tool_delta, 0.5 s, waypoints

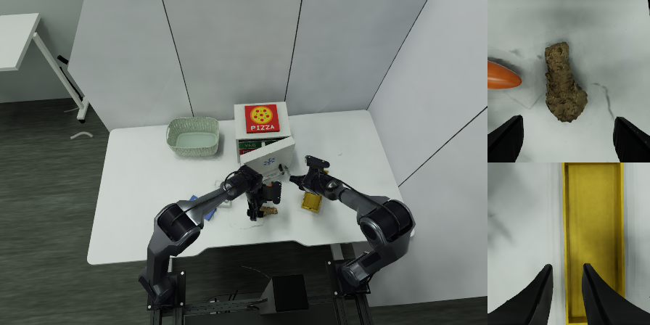R 226 963 428, 14 93 34, 94 -1 -35, 22. L 38 956 346, 16 99 -3, -15 -1 -99, 70. Camera 1038, -2 88 48, 100 2 0

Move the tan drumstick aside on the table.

R500500500500500500499 L497497571501500494495
